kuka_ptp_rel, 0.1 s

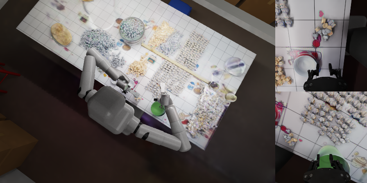R joints 51 74 -65 -128 143 65 -64, 270 -243 143, 3 10 -100, 46 -88 -7, 31. L joints -81 31 112 -127 -100 64 32, 201 51 67, 2 -11 -99, -100 -5 -2, 31. Camera 110 -128 1303, 11 7 -99, 54 -84 0

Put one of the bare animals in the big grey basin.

R: PTP_REL {A1 3.67, A2 0.39, A3 -4.42, A4 -0.23, A5 -1.10, A6 -0.74, A7 1.86}
R: GRIP(29.7)
L: PTP_REL {A1 -1.90, A2 -1.21, A3 1.96, A4 0.11, A5 -0.23, A6 -1.88, A7 -1.41}
L: GRIP(30.4)
